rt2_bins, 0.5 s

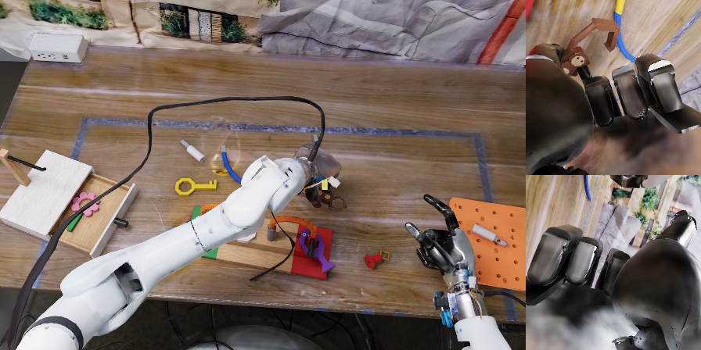R 477 -303 168, 56 80 22, -80 46 38, 94, tips -13 -112 245, -14 -225 244, 9 -146 145, 33 -145 138, 48 -147 128. L 558 -121 83, -5 2 -100, 95 -32 -5, 21, tips -35 154 230, -35 184 230, -13 155 133, 7 158 128, 24 168 121. Camera -8 -32 1105, 51 4 -86, 8 -100 0

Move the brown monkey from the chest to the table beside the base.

0 128 128 128 128 128 128 0 128 128 128 128 128 128 128 128 128 128 128 128 128 128 128 130 96 98 128 128 128 255 128 128 128 128 128 128 128 128 128 128 128 128 128 128 128
